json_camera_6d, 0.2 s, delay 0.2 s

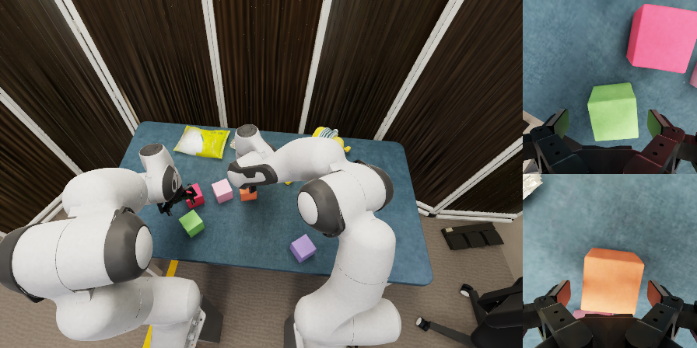R -55 37 1177, -2 55 83, 31 80 -52, 85. L -312 134 1073, 5 63 77, 84 -44 31, 85. Camera 1099, 1 -54 -84
{"right": {"position": [-0.055, 0.037, 1.177], "rotation": [0.951, -0.245, 0.187, 0.307, 0.798, -0.518], "gripper": 0.085}, "left": {"position": [-0.312, 0.134, 1.073], "rotation": [-0.536, -0.634, 0.557, 0.842, -0.443, 0.306], "gripper": 0.085}}

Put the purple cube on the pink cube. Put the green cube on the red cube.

{"right": {"position": [-0.008, 0.069, 1.118], "rotation": [0.790, -0.502, 0.352, 0.613, 0.617, -0.494], "gripper": 0.085}, "left": {"position": [-0.286, 0.173, 1.081], "rotation": [-0.636, -0.545, 0.547, 0.766, -0.535, 0.357], "gripper": 0.085}}
